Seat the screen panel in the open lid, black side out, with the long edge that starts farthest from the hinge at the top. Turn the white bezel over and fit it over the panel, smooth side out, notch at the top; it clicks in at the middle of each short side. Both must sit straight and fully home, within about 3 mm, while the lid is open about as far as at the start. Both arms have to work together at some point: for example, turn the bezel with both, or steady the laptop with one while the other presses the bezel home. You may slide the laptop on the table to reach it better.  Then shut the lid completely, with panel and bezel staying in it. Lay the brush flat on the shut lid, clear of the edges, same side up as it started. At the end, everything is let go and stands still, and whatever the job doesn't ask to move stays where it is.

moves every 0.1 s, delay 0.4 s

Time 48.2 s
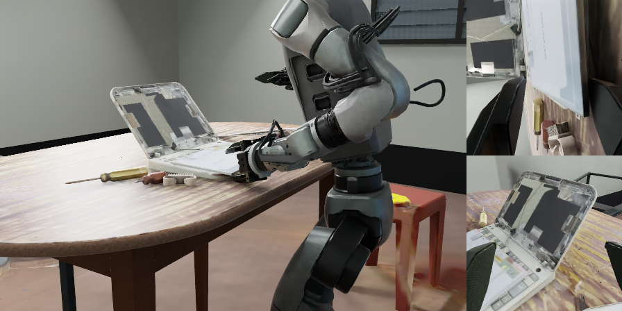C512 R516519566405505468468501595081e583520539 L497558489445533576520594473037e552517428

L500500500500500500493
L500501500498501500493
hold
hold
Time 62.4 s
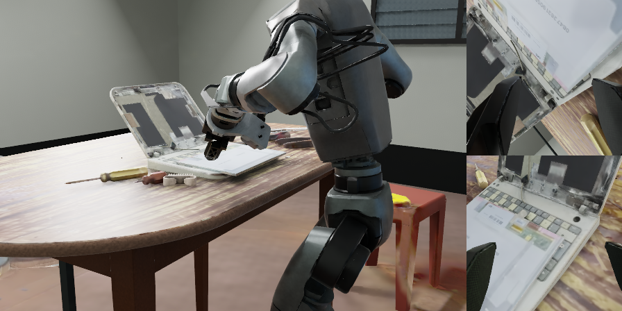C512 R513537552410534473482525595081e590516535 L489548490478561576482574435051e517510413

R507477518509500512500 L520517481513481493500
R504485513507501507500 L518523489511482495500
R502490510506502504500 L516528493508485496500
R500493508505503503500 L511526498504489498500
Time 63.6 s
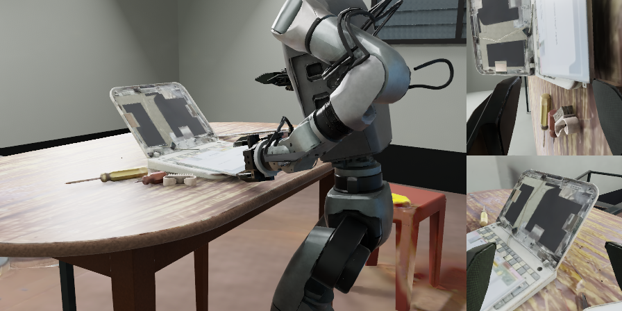C512 R516520566405505469469501595081e586517540 L501553482449528582516596478051e547510419

L503506498497501499500
L502503498
L501501499
hold
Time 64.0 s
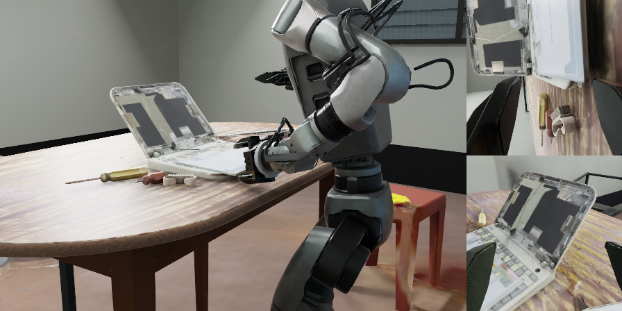C512 R516519566405505469469501595081e586517540 L501555482450530581517595475051e547510419

hold
hold
L500501503500499500500
L501502506500498500500
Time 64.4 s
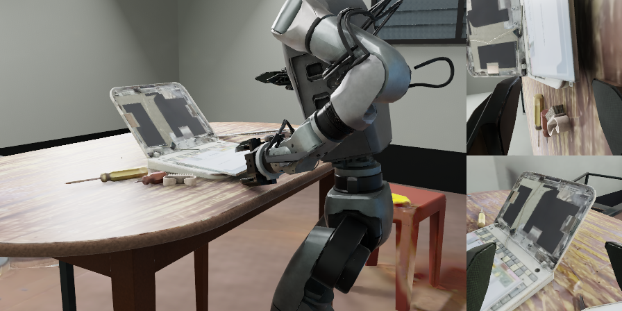C512 R516519566405505469469501595081e586517540 L502556482451532581518595473051e547510419

L500502510500497500500
L499502512
L497501512501498500500
L496501512
L494501511
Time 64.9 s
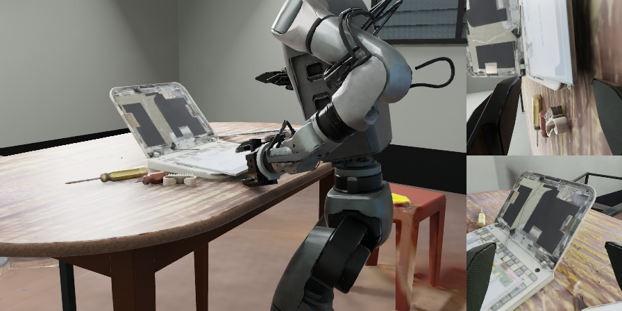C512 R516519566405505469469501595081e586517540 L502556482450533580518595473051e548510420

L494501511
L494501511
L495501510
L497501507
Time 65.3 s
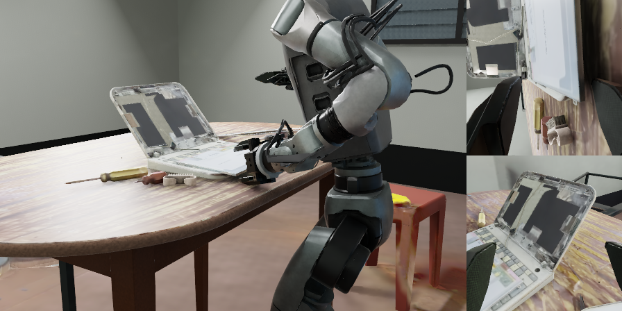C512 R516519566405505469469501595081e586517540 L501556487448531579519595475050e549514422

L499501503
L499501502
L499501502
hold
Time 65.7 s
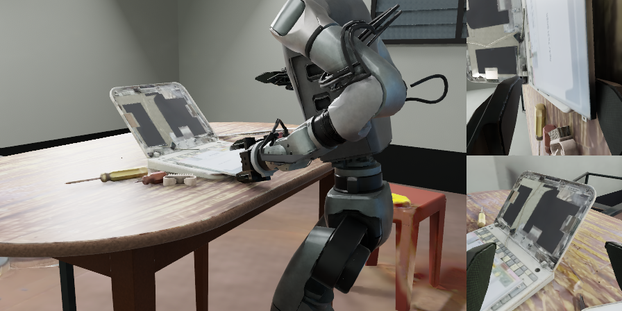C512 R516519566405505469469501595081e586517540 L499556489448532579519595475050e548516424

hold
hold
hold
hold
hold
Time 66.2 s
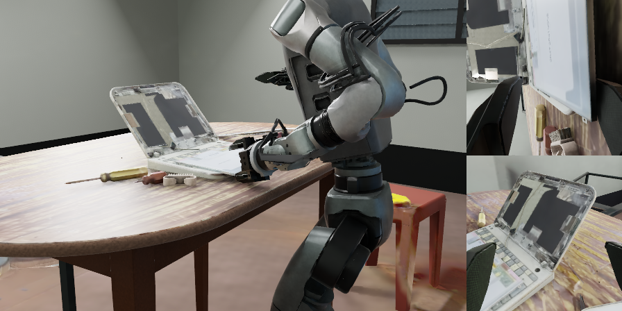C512 R516519566405505469469501595081e586517540 L499556490448532579519595475050e548516424

L501497499502499500460
L501495499504498500460
L500488499508498501464
L500488499509498501483
L501492498507498499492
